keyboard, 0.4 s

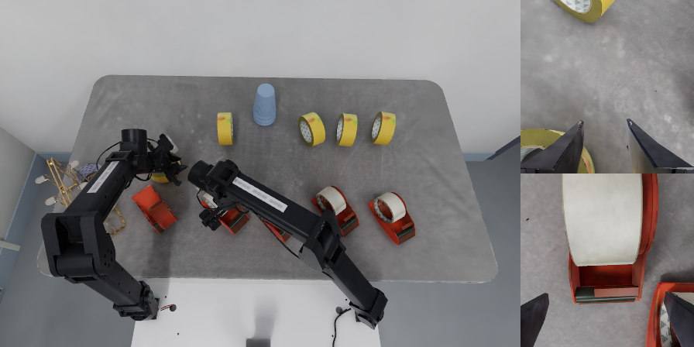R -77 815 261, 0 100 2, 71 -1 71, 86. L -239 821 416, 47 78 41, 62 4 -78, 31. Camera 907, 1 91 42, 100 -1 0

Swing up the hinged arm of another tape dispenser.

L> d22 r1 s5 k1 e16 j1 x4
